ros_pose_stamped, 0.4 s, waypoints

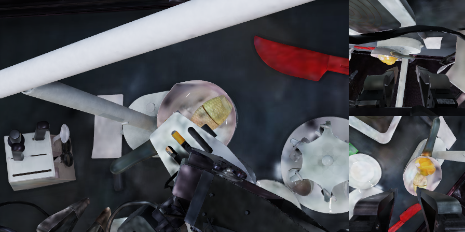R 172 -66 136, 18 25 -95, 72 63 30, 30. L 99 108 102, 83 -33 -46, 30 94 -14, 31. Camera 154 -202 731, 12 30 -95, 5 -95 -30
right_pose: {position: {x: 0.1724, y: -0.0657, z: 0.1363}, orientation: {x: 0.401, y: 0.903, z: 0.152, w: 0.032}}
right_gripper: {position: 0.0300}
left_pose: {position: {x: 0.0985, y: 0.1077, z: 0.1023}, orientation: {x: 0.096, y: 0.848, z: -0.138, w: 0.502}}
left_gripper: {position: 0.0306}

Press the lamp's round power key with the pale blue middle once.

finished: true
